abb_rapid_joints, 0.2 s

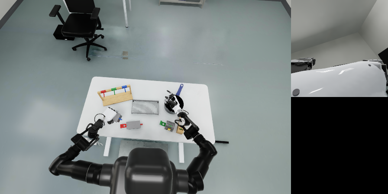R joints 47 -30 28 71 17 -5 11, 564 -134 205, 50 59 64, 85 -20 -48, 82, tips -50 84 194, -51 196 179, -63 128 153, -84 130 144, -104 131 134. L joints -7 55 -67 -115 118 -23 10, 381 259 89, 6 -38 -92, 92 -34 20, 69, tips 39 107 194, 39 197 189, 56 130 159, 76 134 150, 96 137 141. Camera 67 10 1147, 43 2 -90, 7 -100 2
T_ROB_R: MoveAbsJ [47.3,-30.3,28.1,71.1,16.5,-4.7,10.7], vmax, fine, tool0;
T_ROB_R: g_MoveTo 82.3;
T_ROB_R: Set_thumb [-50.4,84.5,193.9];
T_ROB_R: Set_index [-51.0,195.9,179.1];
T_ROB_R: Set_middle [-63.5,128.2,152.5];
T_ROB_R: Set_ring [-83.9,130.4,144.1];
T_ROB_R: Set_little [-103.5,130.9,133.8];
T_ROB_L: MoveAbsJ [-7.1,55.4,-66.5,-115.5,118.0,-23.0,9.6], vmax, fine, tool0;
T_ROB_L: g_MoveTo 69.4;
T_ROB_L: Set_thumb [38.6,106.9,194.2];
T_ROB_L: Set_index [39.0,196.9,188.5];
T_ROB_L: Set_middle [55.6,130.4,158.9];
T_ROB_L: Set_ring [75.6,134.4,150.0];
T_ROB_L: Set_little [95.5,137.3,140.7];

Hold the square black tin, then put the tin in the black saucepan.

T_ROB_R: MoveAbsJ [46.1,-31.7,28.7,74.5,18.7,-4.8,9.5], vmax, fine, tool0;
T_ROB_R: g_MoveTo 80.4;
T_ROB_R: Set_thumb [-50.4,84.3,193.8];
T_ROB_R: Set_index [-50.9,195.9,179.0];
T_ROB_L: MoveAbsJ [-6.9,56.0,-66.7,-116.6,119.1,-21.3,8.0], vmax, fine, tool0;
T_ROB_L: g_MoveTo 25.6;
T_ROB_L: Set_thumb [38.6,106.7,194.2];
T_ROB_L: Set_index [39.0,197.0,188.5];
